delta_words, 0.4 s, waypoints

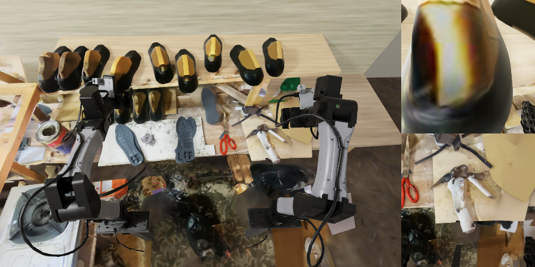R 336 641 447, -1 87 49, 100 -1 4, 94. L -328 661 610, 14 28 95, 99 -2 -14, 94. Camera 952, 0 85 52, 100 0 0

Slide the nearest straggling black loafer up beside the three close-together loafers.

L left 1 up 28 away 17 tipaway 6 ccw 1 close 40
